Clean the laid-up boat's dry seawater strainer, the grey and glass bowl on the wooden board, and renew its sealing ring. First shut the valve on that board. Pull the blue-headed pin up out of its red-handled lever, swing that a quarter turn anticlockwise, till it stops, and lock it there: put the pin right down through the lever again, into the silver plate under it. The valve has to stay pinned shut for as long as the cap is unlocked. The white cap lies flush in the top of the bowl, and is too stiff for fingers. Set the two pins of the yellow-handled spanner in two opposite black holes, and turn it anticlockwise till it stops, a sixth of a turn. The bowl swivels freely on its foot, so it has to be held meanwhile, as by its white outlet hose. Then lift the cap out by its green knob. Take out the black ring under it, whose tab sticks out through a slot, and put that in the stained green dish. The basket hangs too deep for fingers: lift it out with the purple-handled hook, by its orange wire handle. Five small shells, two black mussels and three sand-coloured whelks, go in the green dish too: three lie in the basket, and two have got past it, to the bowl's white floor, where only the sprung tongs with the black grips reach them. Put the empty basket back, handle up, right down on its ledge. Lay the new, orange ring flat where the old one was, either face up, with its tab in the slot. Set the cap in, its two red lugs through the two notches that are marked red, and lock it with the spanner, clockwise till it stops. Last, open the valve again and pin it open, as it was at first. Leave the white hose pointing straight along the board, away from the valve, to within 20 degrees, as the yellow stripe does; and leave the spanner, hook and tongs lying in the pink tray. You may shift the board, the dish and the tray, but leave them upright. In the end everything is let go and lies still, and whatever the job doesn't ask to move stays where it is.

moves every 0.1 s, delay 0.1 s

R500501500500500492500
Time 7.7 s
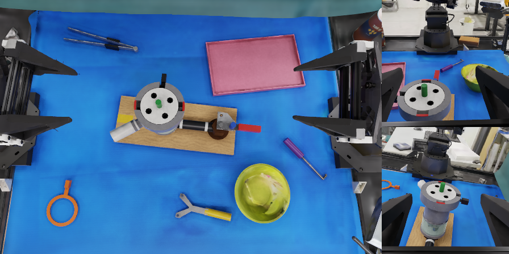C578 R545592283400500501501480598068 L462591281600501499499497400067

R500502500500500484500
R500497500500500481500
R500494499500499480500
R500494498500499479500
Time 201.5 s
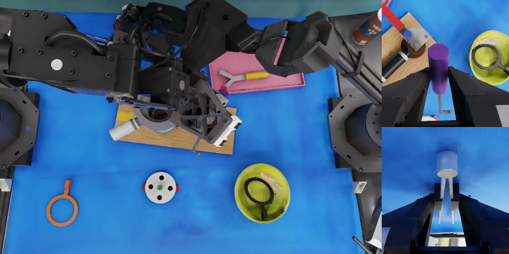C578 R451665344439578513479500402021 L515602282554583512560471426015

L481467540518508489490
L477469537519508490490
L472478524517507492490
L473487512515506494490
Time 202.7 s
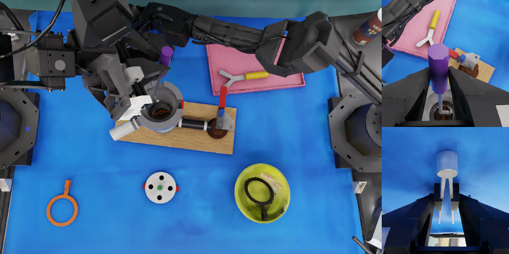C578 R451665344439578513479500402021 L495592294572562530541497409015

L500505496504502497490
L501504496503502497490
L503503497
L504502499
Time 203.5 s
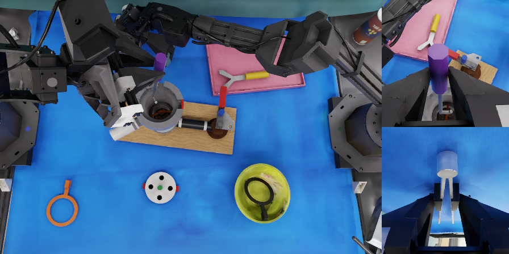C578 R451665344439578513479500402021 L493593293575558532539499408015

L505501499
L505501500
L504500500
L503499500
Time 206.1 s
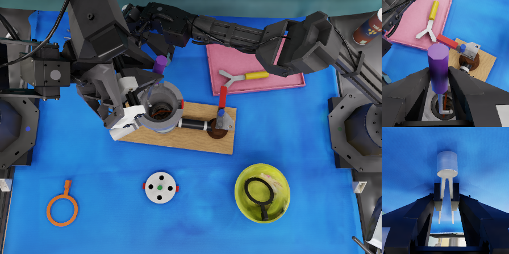C578 R451665344439578513479500402021 L492594292570565529539500408015

hold
L494514502500500502490
L488527504500500504490
L488526504500499504490
L490523505
L492521507500500499490
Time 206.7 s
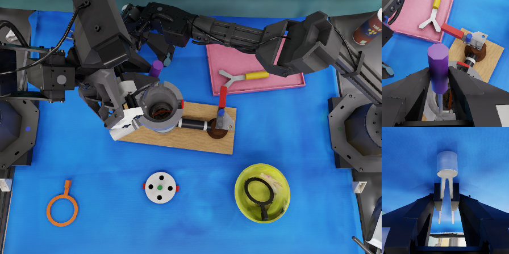C578 R451665344439578513479500402021 L490600293567568530539502408015

L494522509
L495521509
L496523505
L495527502
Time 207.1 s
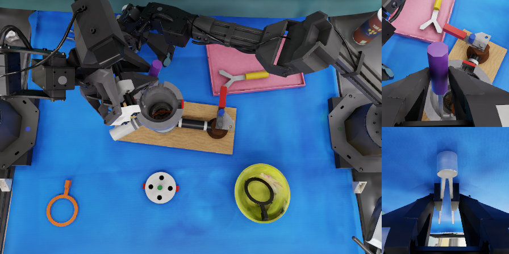C578 R451665344439578513479500402021 L490604296571565529539499408015

L495531500500499503490
L494535500500500505490
L494539500500500506490
L493543499499499507490
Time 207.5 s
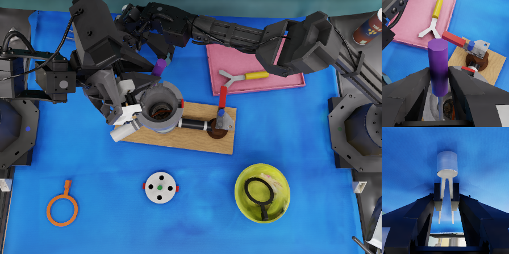C578 R451665344439578513479500402021 L491605296574560529538498408015

L492540500499499508490
L491537500500499509490
L489536501500499509490
L489536500500499510490
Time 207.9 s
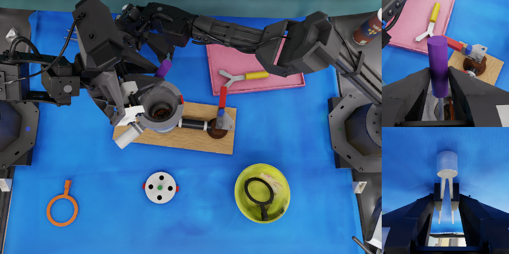C578 R451665344439578513479500402021 L492606296576558529538496408015

L489535500500499510490
L488535500500499510490
L488536500499498510490
L488535499500499510490
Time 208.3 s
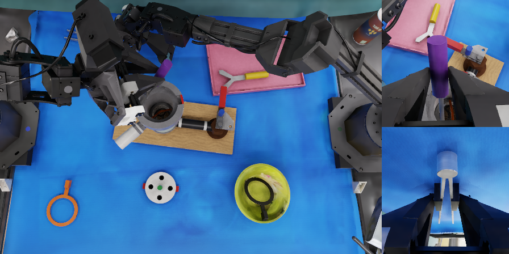C578 R451665344439578513479500402021 L492606296576558529538496408015

L490535495500499510490
L492534491500499510490
L492535488500499511490
L494534484500500511490
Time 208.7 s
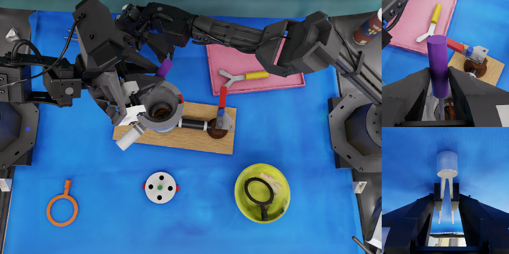C578 R451665344439578513479500402021 L492606296576558530540496408015

L494533486500501510490
L492533489499501510490
L491533491499500510490
L491533491499500510490
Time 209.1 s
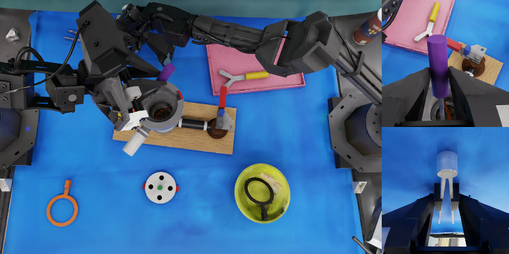C578 R451665344439578513479500402021 L493607295575558531540497408015

L491532491499500510490
L491533491499501510490
L493525491499501508490
L495515490499501505490
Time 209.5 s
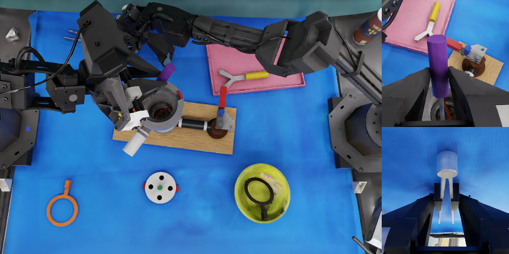C578 R451665344439578513479500402021 L493607295575558531540497408015

L496507491499501505490
L496501491499501505490
L496487491499501504490
L496475492499501503490
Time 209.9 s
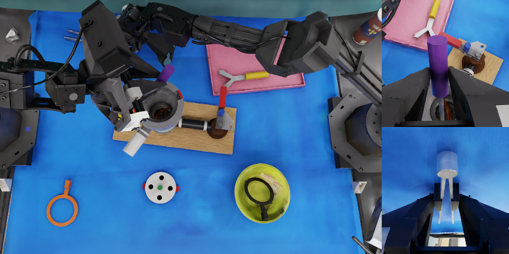C578 R451665344439578513479500402021 L493606294573561531540498408015

L498462493
L499454493
L499452494
L499453493
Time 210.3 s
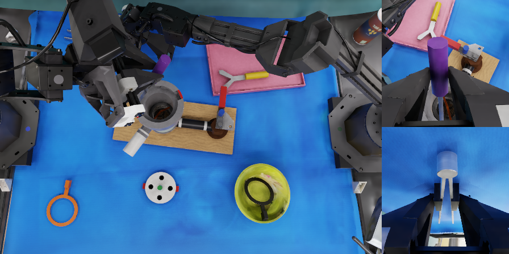C578 R451665344439578513479500402021 L492595294571563530540499408015

L499453494
L498454494
L496472495500501502490
L494490494500501504490
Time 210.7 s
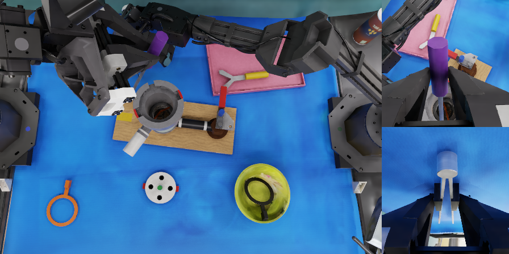C578 R451665344439578513479500402021 L492580293571563530540499408015

L496501494500501503490
L499500494
L486499498
L472497501
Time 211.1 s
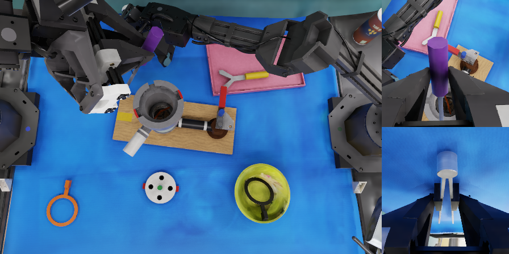C578 R451665344439578513479500402021 L490579293569565530540500408015

L470498502
L467501504
L463503506
L468503506499499500490
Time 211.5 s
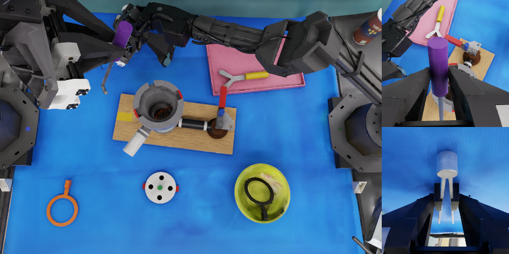C578 R451665344439578513479500402021 L480576294571565529539499408015

L468504505
L468505505
L469505505
L474506504
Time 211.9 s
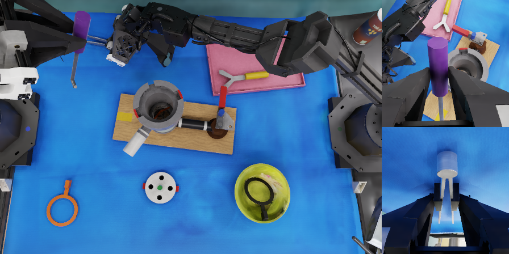C578 R451665344439578513479500402021 L468575296571564529539498408015

L480507503
L484508502
L487508502
L490508502
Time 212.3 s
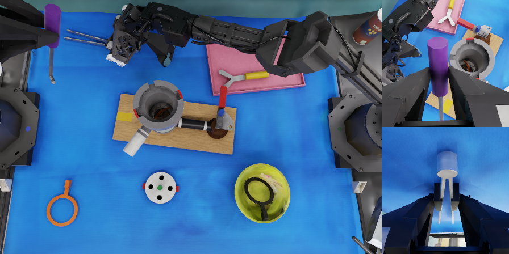C578 R451665344439578513479500402021 L461575297572563529539498408015

L492509502500500503490
L493509501500500503490
L494509501500501503490
L493509501500501503490
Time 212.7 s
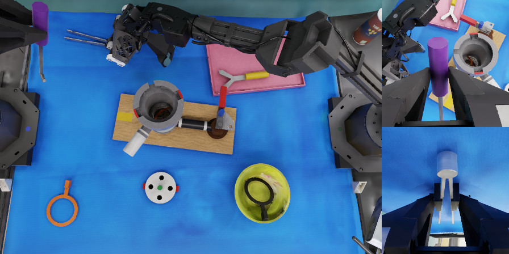C578 R451665344439578513479500402021 L457575298571564529539498408015

L496509501
L499508500
L501508499
L502508499
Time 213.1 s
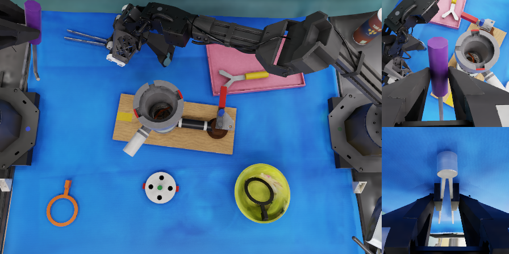C578 R451665344439578513479500402021 L455575298571564529539498408015

L502508499
L502508499
L502507499
L502505499
L501503499
hold
